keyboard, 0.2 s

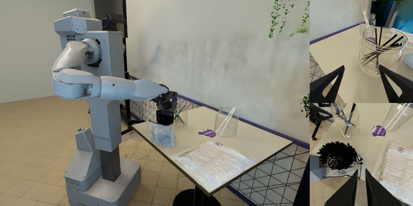R 97 448 1031, 32 81 50, 84 0 -54, 18. L 113 541 1413, 86 39 -32, -35 0 -94, 89. Camera 675, 0 34 94, 100 0 0

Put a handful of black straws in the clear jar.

R> d2 f15 w2 i2 j3
